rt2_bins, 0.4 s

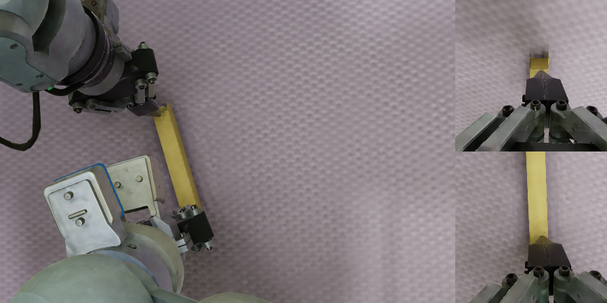R 312 27 33, 26 9 -96, 33 -94 0, 0. L 418 66 37, -15 -6 -99, 34 -94 1, 0. Camera 307 -198 707, 10 26 -96, 3 -97 -26

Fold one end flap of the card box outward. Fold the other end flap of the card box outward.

0 117 124 124 128 128 128 255 139 133 123 128 128 128 255
